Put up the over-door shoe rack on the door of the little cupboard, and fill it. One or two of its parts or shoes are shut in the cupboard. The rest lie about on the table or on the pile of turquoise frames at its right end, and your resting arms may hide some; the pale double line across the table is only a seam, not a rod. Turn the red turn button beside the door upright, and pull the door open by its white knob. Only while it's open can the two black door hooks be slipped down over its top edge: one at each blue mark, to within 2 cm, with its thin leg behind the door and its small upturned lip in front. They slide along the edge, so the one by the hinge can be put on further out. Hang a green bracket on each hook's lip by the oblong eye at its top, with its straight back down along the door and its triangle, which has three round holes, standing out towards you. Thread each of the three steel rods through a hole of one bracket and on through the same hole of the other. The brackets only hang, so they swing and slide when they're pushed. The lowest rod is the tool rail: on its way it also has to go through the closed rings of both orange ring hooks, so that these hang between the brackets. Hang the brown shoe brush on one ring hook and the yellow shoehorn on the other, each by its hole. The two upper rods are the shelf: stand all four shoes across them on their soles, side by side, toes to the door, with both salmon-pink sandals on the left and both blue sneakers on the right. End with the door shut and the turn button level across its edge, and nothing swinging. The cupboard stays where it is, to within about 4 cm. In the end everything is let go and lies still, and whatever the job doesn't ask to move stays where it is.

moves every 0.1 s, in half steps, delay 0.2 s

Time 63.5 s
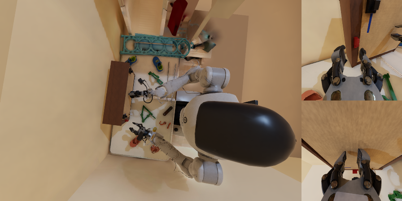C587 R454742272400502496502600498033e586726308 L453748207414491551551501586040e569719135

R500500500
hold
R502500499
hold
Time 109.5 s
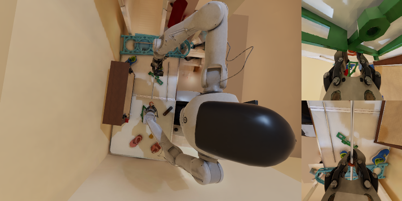C587 R507741319487592462401491512007e567625346 L500796247504590543401499511024e540719156

L502422520523488505490e516500459
L505450530533484506490e528502457
L511472522533484504490
L512472524533482504490
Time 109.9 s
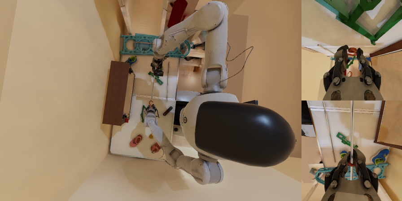C587 R507741319487592462401491512007e567625346 L500783250498585553400495504024e543719151

L510472524533482504490
L512474525533484504490
L510474524533482504490
L511474522533482504490
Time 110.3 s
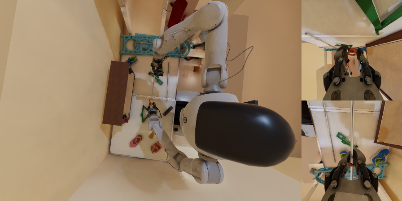C587 R507741319487592462401491512007e567625346 L501777256487569571401492490024e551720145

L512474524533482504490
L512474524532482502490
L512474524532482502490
L510476524533482504490
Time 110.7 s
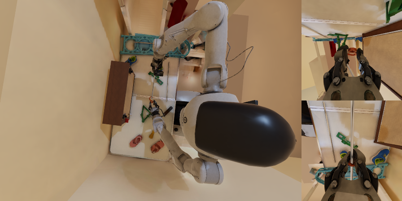C587 R507741319487592462401491512007e567625346 L502770261475549583403493475024e560721143

L510476524532482502490
L512476524532482502490
L509488516517490501490
L508504506
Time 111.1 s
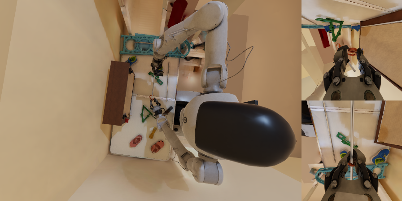C587 R507741319487592462401491512007e567625346 L502763266462527588408497461024e567723145

hold
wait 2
L501498502484512541490
L500500500467522580490
L500500500460526592490
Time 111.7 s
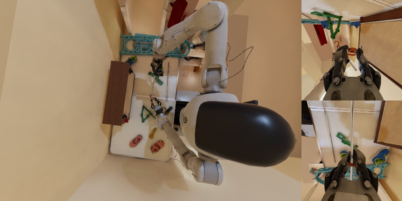C587 R507741319487592462401491512007e567625346 L503763268459523588409492460024e568723146

L503500501460528592490
L503498501460528592490
L502500499460526592490e464490486
L503498501459526590490e467490489
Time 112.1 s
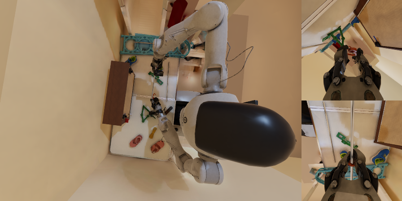C587 R507741319487592462401491512007e567625346 L504764267461522589432428487024e560721141

L500500500459526590490
L499494503460526592490
L501496502460526592490
L503496501460528592490
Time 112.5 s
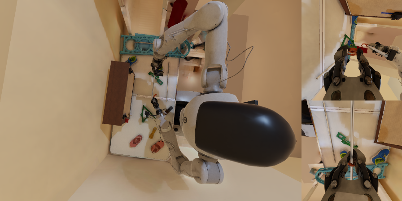C587 R507741319487592462401491512007e567625346 L503766266462523590495403523024e551718139

L502498499460528592490
L501496502460526592490e470486497
L501496502460526592490e471486501
L501498502461526590490
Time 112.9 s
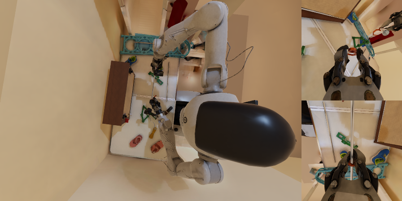C587 R507741319487592462401491512007e567625346 L501766266463525590562435543024e542715138

L500498500459526590490
L510526493481518554490
L519548488500512515490
L521564481503510501490
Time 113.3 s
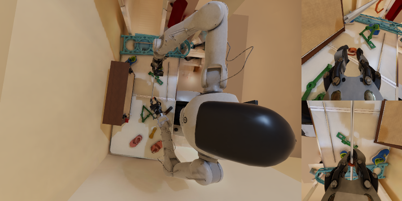C587 R507741319487592462401491512007e567625346 L500765265463525590592497539024e536712139

L513536489
L508530491
L511526494503504501490
L513532494
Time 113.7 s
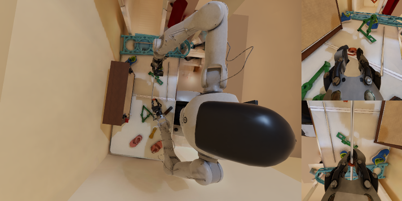C587 R507741319487592462401491512007e567625346 L503774263467522592594500533024e536713140

L509528495502504499490
L510520497
L507518496e514508506
L508514498501502502490
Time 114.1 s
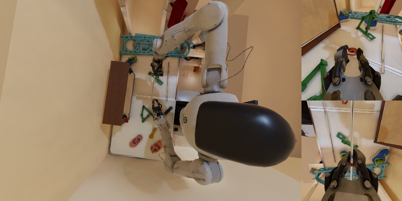C587 R507741319487592462401491512007e567625346 L504779262470521593595500531024e538714142

L502512499
L500514500
L500514500
L500508500
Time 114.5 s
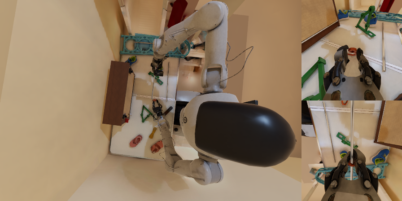C587 R507741319487592462401491512007e567625346 L505782261470520593595501530024e539715143

hold
hold
hold
hold
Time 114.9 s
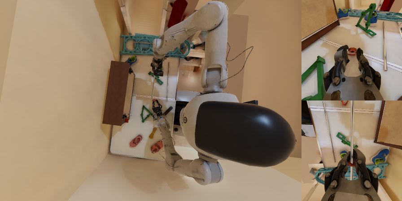C587 R507741319487592462401491512007e567625346 L505783261470520593595501530024e539716144

L503498501502500499516
L501498502502500499516
L500502500500500500512
hold
hold
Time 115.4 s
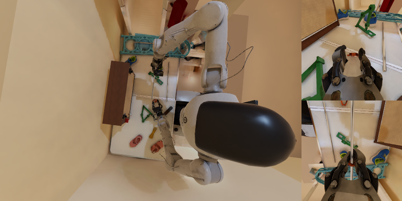C587 R507741319487592462401491512007e567625346 L505783261471520594595500530037e540716145

hold
hold
hold
hold
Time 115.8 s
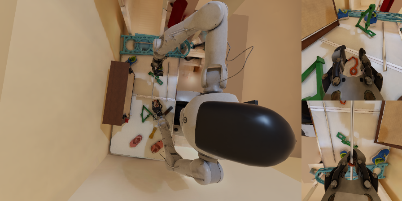C587 R507741319487592462401491512007e567625346 L505783261471520594595501530038e541716145

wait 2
Le528510495
Le555520495
L497500497e568524497
L494500495e571522505
L495498497e571520511
L495498497e571518519
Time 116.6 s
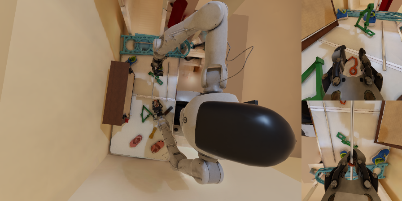C587 R507741319487592462401491512007e567625346 L506784262472520594596502528038e550720145

L495498497e569516526
L493498498
L493498498
hold
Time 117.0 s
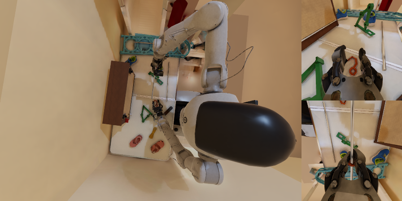C587 R507741319487592462401491512007e567625346 L506784262471520594596501529038e562723148

hold
hold
L503504495484500495500
L505508488469500489500
L505500484467498487500
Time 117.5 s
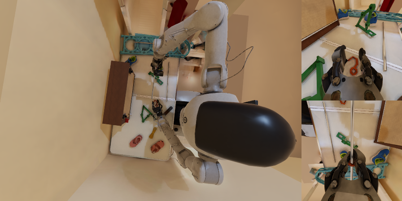C587 R507741319487592462401491512007e567625346 L505784261471523593595501530038e564723148

L506500486467498487500
L506500486467500487500
L504500486465500488500
L504500486465498490500
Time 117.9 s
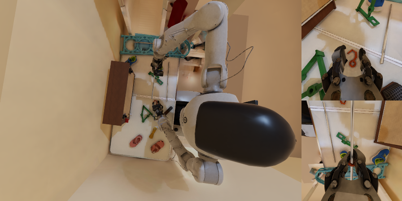C587 R507741319487592462401491512007e567625346 L507787257474549583595499531038e566722144

L503498489467498489500
L503498491467500487500
L499498492465500490500
L499498492467498489500
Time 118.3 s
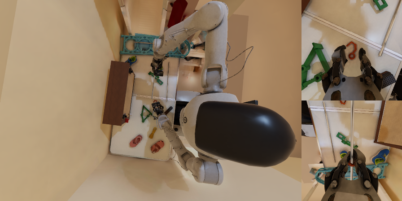C587 R507741319487592462401491512007e567625346 L509790253479572566595498532038e566723146

L504500492467498489500
L503518495474500491500
L501536497481502493500
L500536494489500497500
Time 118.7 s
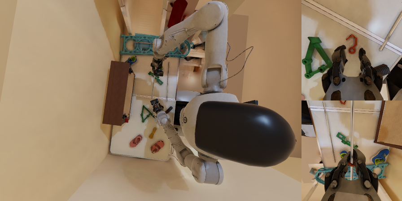C587 R507741319487592462401491512007e567625346 L510791249485587546594498533038e562724152

L498518501
L498508501500500500471
L498504501500500500471
L498500501500500500482
